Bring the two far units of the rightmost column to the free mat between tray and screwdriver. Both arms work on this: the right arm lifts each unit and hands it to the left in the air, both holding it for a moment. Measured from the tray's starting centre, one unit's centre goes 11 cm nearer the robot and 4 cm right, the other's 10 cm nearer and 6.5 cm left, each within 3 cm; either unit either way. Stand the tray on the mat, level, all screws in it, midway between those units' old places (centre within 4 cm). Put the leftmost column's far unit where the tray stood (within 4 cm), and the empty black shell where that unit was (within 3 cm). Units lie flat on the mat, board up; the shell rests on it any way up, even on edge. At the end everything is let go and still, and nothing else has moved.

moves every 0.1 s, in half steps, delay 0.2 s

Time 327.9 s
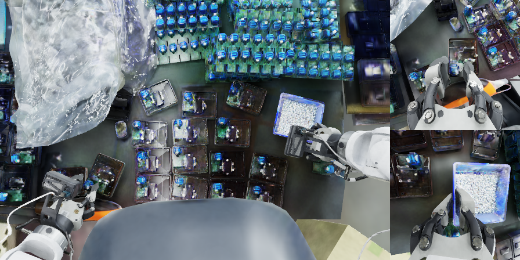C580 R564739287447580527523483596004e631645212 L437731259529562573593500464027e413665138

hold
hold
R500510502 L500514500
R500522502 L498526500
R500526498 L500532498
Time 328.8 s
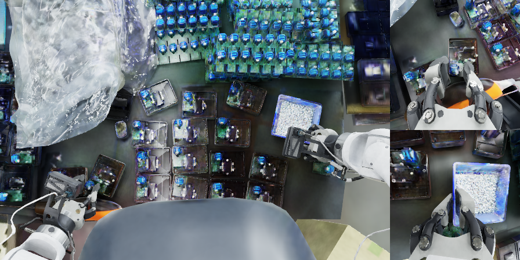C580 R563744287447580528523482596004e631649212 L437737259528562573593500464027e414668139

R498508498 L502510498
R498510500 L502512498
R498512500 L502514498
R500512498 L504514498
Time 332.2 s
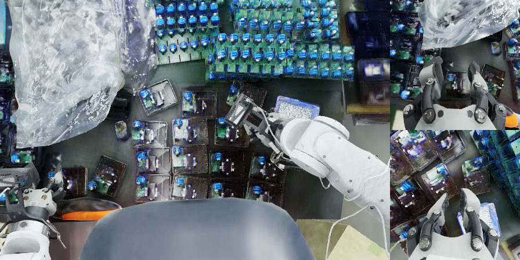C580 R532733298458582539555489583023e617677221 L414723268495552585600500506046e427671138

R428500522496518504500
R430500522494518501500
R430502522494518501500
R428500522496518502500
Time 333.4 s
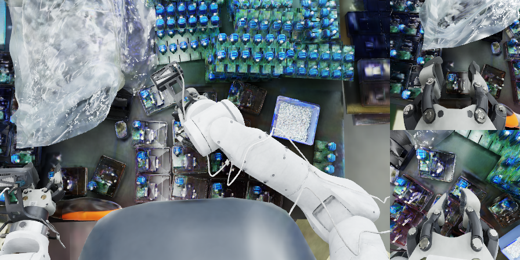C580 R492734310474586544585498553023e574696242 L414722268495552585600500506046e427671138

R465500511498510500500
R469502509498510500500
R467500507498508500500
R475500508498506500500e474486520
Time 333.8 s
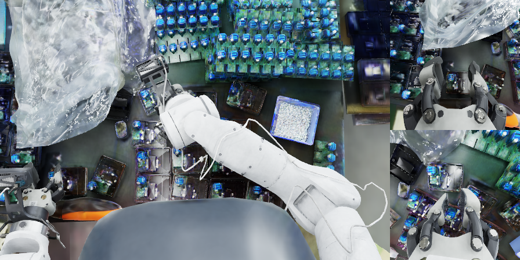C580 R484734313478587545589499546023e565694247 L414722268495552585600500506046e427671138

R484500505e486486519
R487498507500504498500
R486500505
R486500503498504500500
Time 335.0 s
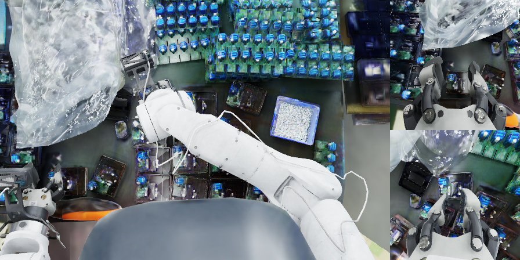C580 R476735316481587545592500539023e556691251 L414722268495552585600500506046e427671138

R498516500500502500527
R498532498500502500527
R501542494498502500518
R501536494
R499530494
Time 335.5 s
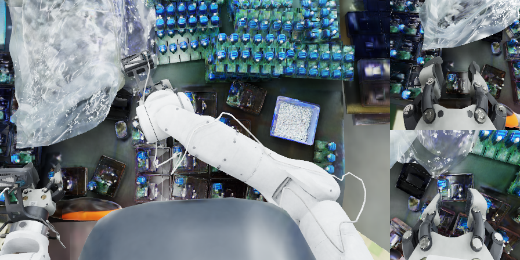C580 R476738316482587546593500538047e555692250 L414722268495552585600500506046e427671138

R498524496
R498516496
R500512498
R498512498
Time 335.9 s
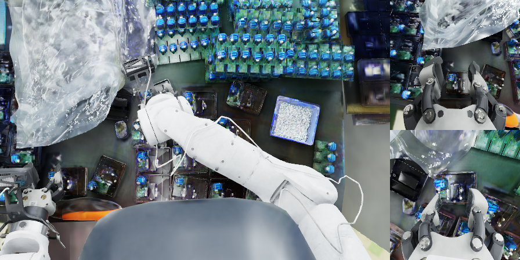C580 R476743316482587545593500538049e554693248 L414722268495552585600500506046e427671138

R500516496
R498516496
R500516496
R500510498e491508487
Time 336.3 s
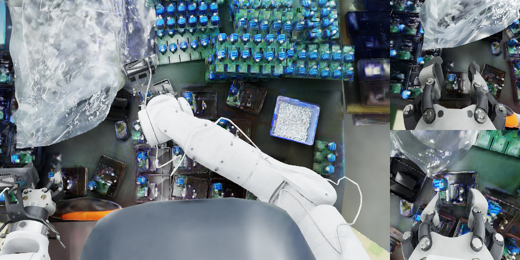C580 R475745316482587545593500538049e554694247 L414722268495552585600500506046e427671138

R500506498e493506489
R498504496
R498502496
R498502496
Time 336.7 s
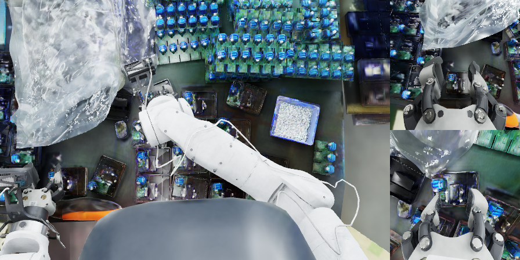C580 R476746316482587546593500538049e553695245 L414722268495552585600500506046e427671138

hold
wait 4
R500500500500500500460
R500500500500500500460
R500500500500500500461
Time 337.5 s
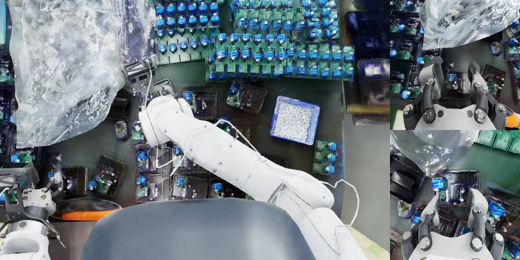C580 R475747315482587545593500538044e553695245 L414722268495552585600500506046e427671138

R500500500500500500467
R500500500500500500467
R500500500500500500467
hold
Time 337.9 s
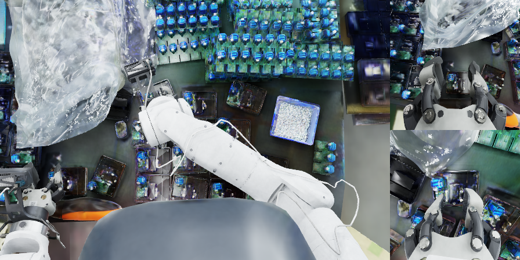C580 R475747315482587545593500538034e553694246 L414722268495552585600500506046e427671138

hold
R500470500
R500440500
R484414499504492500490
R469410487504486500490
R452436476504478500490
R443464469504474500490
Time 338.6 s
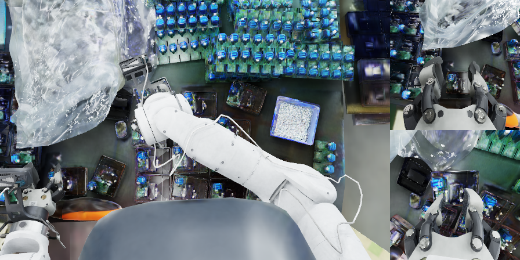C580 R474736313481588543591500540034e553692249 L414722268495552585600500506046e427671138

R441488461500472500490
R441494461500472500490
R441498465502472500490
R441500463502472500490e481484512
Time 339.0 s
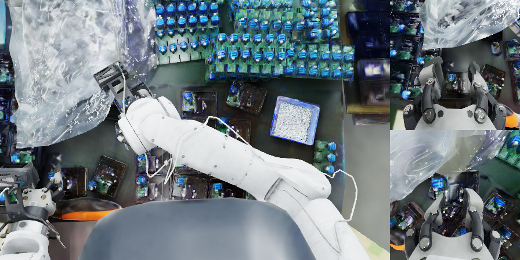C580 R463729306473588539582500557034e550690251 L414722268495552585600500506046e427671138

R441498463502472500490e480480516
R443496467502472498490
R441498465502472500490
R439500462502472500490
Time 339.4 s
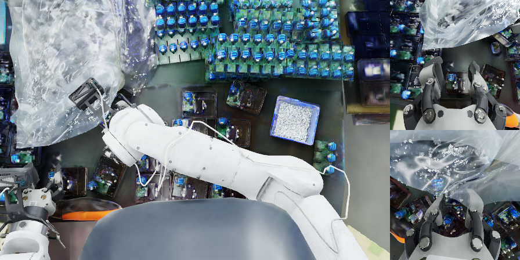C580 R451730298465588533569500572034e545688252 L414722268495552585600500506046e427671138

R441506463502472500490
R441508463502472500490
R455528470500478500490e476484504
R464540479500484500490e482488502
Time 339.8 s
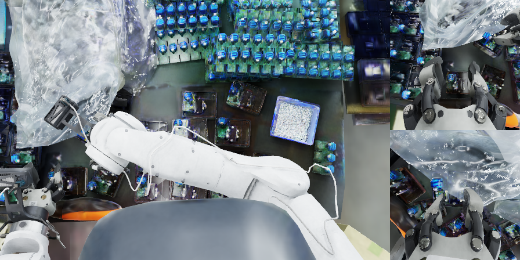C580 R439730290459588526553500585034e539686252 L414722268495552585600500506046e427671138

R485534493502492498490
R492530497
R496532500
R500534498
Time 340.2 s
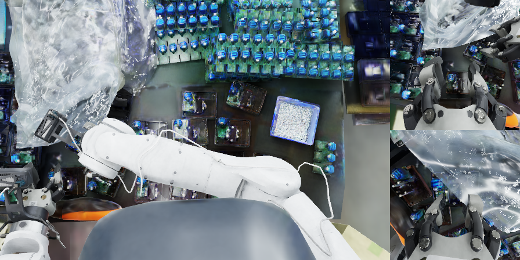C580 R433737286457587522545500589034e535684251 L414722268495552585600500506046e427671138

R498526498
R498516500
R500514502
R500512502
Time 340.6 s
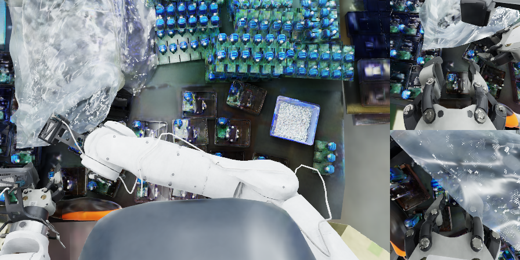C580 R432742286457588521545500589034e535685250 L414722268495552585600500506046e427671138

R500514500
R498512500
R498514502e499496506
R500514502e501494506
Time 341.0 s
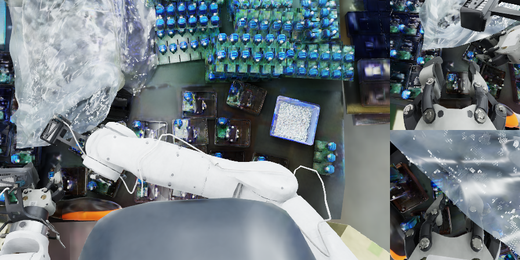C580 R432745286457588522545500589034e534686249 L414722268495552585600500506046e427671138

R501506506
R502502504
R502500504
R502500504
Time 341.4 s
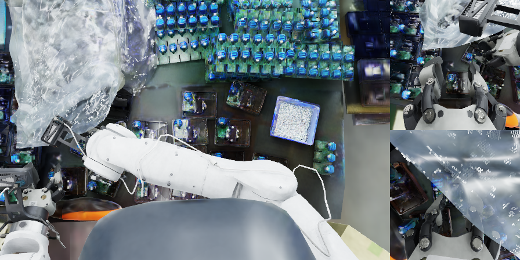C580 R432747285457588521545501590034e534685250 L414722268495552585600500506046e427671138

R502500504
R502500504
R502500504
R502500504
hold
R500500502500498500517 L500500500500500500540
R500500500500498500517 L500500500500500500540
R500500500500498500515 L500500500500500500536
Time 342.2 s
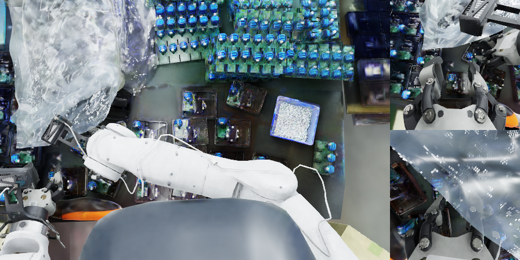C580 R432747286457588522545500589034e534685250 L414722268495552585600500506052e427671138

L500500500500500500517
L500500500500500500506
hold
hold
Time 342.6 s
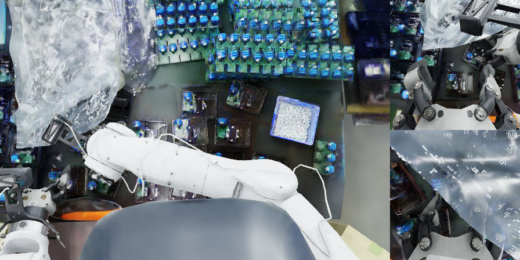C580 R432747286457588522544500590049e535685250 L414722268495552585600500506093e427671138

hold
R509472495
R519444490
R512452495
R522458496502502504500
R541454494502504504500
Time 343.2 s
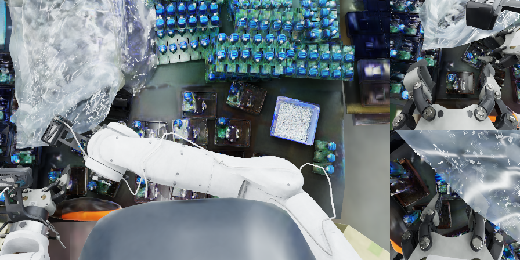C580 R434741285457588521544500590049e538685252 L414722268495552585600500506093e427671138

R541452494
R549464496505502507500
R560472499507504511500
R572484498505506512500 L515504509498502500500
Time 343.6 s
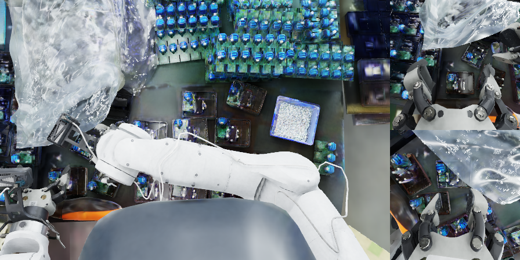C580 R441732283455586523545500589049e547686254 L414722268495552585600500506093e427671138

R572486498505506512500 L528506519494506499500
R574490499507506511500 L544506530490510499500
R572488500507506513500 L551506535488512501500
R572490500505504512500 L555504539490512501500
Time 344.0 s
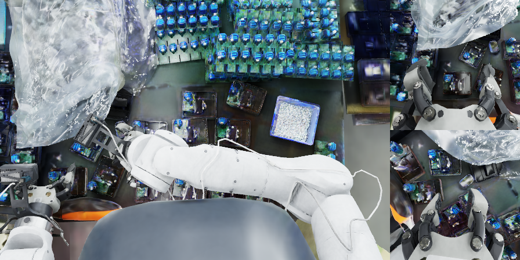C580 R455728284449581529548499588049e564689252 L417724270497555583600500504093e426674140

R574490503505504510500 L555504539490512499500
R574492503505504510500 L552508543488510499500
R572492504505504510500 L550510545486510501500
R574494507505502510500 L548508548486510501500
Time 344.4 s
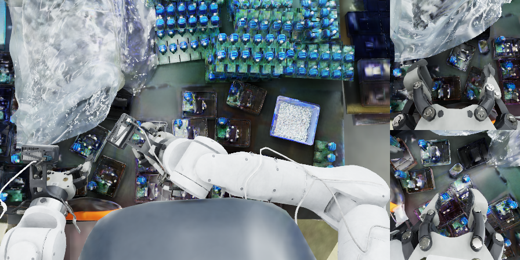C580 R469726284443575534551499586049e581690247 L428726277503563577600500496093e422683149

R574494509505502510500 L544508550486508501500
R575496511505502509500 L541508554484506503500
R573496513505502509500 L541508556482506502500
R575496515505502509500e567474446 L539506558484506501500
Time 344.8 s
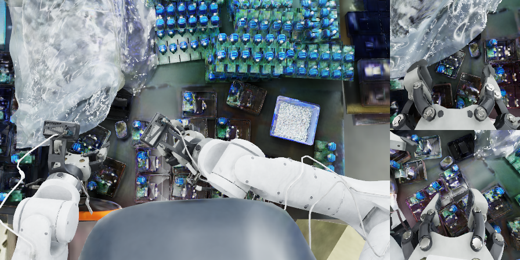C580 R483724286437568538551500586049e597687239 L436729285506572569600500491093e420693164

R569498512505500509500e559474449 L533506553486504501500
R548502506504502504500 L521504538490502501500
R538502505502502502500 L517504532492502501500
R534496505502500504500 L514506527492502501500
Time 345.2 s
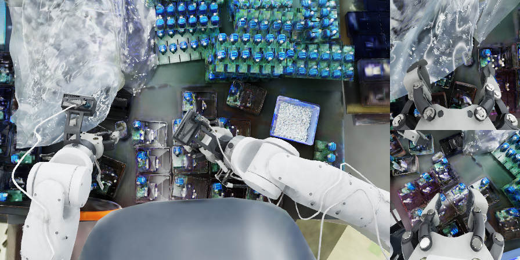C580 R497723289433563540552500586049e610682230 L443731294507580559599500488093e421700183

R536498507502500504500 L516504526492502501500
R528500504502500504500 L512504521492500501500
R518502502 L509502515e488498527
R516502501502502500500 L507502511498500500500e482496522
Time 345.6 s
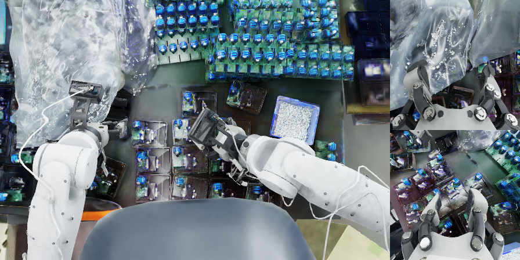C580 R503722290431560541551500586049e615677226 L445732299507584554599500487093e422701192

R514500503 L505504509496502502500
R514500503502500502500 L505504510
R514498503 L505502510
R516502501 L507504509496502500500
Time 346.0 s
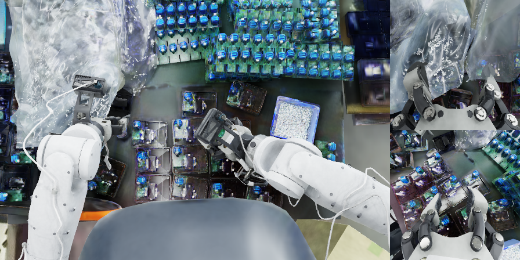C580 R506722290431559542552499586049e617675225 L446733301507585552599500487093e421701196

R514502503 L509504509e484494525
R510502501500500502500 L507502507e478494520
R506502501 L500500504
hold
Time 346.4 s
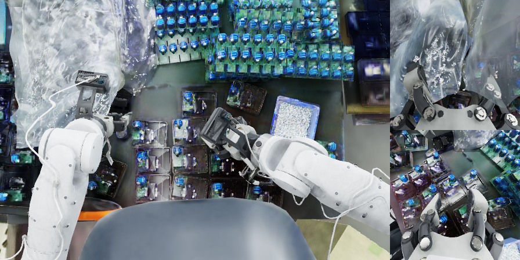C580 R508722291430558542552500586049e619673224 L448733303508586550599499486093e420701200

hold
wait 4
L501516508
L502532518
L506548525
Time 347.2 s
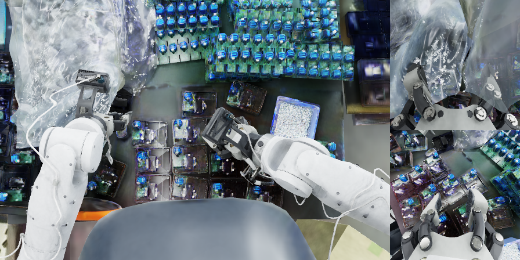C580 R509722291430557542552500586049e619673223 L448733303507586550599500486093e419700201

L508550527
L504538518e498498518
L503530516e494496518
L501526516
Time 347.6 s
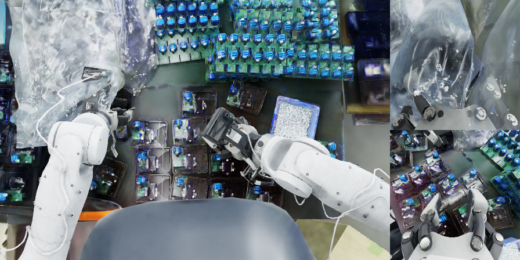C580 R509722291430557542552500586049e619673223 L448742308507586550599500486093e420700203

L503526514
L505522512
L505514507
L503510506
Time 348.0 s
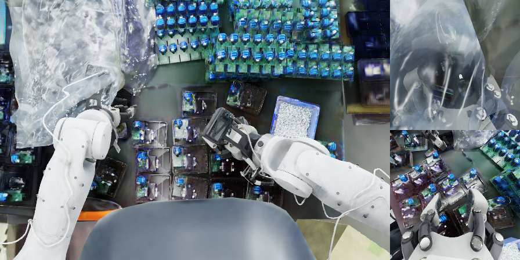C580 R509722291430557542552500586049e619673223 L448747311507586550599500486093e419700205

L503510506
L503510506
L505510507
L505510507
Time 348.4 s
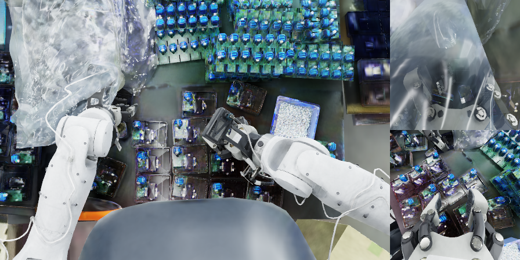C580 R509722291430557542552500586049e619673223 L448750312507586550599500486093e420700206

L505510507
L504506504
Le495498506
hold
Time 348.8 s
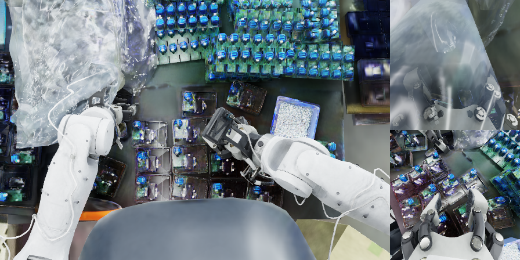C580 R509722291430557542552500586049e619673223 L449752313507586550599500486093e421700207

hold
hold
hold
L500500500498500500460
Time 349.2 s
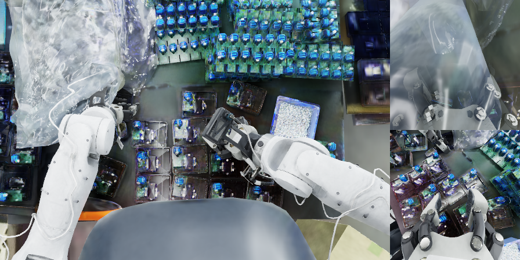C580 R509722291430557542552500586049e619673223 L449752314507586550599500486093e420700208

L500500500498500500460
L500498500500500500460
L500500498500500500460
L500500498500500500460
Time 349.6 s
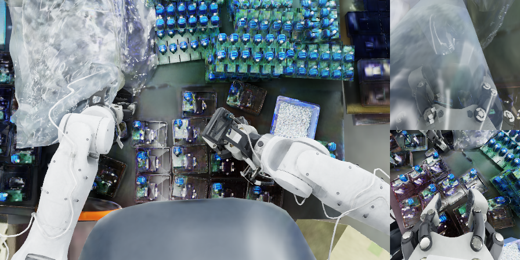C580 R509722291430557542552500586049e619673223 L449752314507587549599500486080e420700208

L500500500500500500460
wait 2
L500468498
L502436496
L516416479
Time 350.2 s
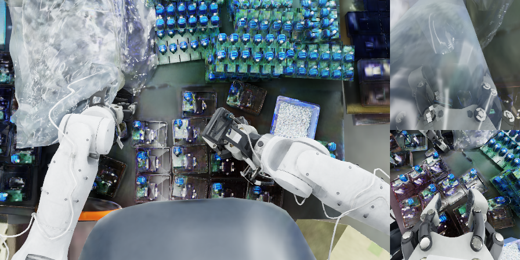C580 R509722291430557542552500586049e619673223 L449751313507587549599500486080e420700208

L528416456
L552444462502504500490
L568472482500506500490
L579490497500508500490e518500528
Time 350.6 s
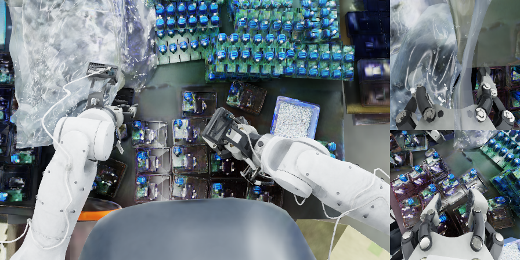C580 R509722291430557542552500586049e619673223 L453737308507587549599500486080e419700207

L580492507500508498490e519498534
L546498506
L545504512500504500490
L557514519500506502490
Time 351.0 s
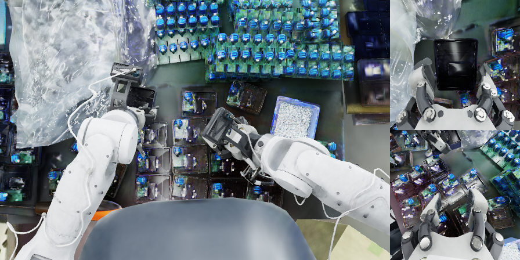C580 R509722291430557542552500586049e619673223 L467734307509587549598500482080e423700211

L557528531
L533540537
L514532525
L511530515e499496514
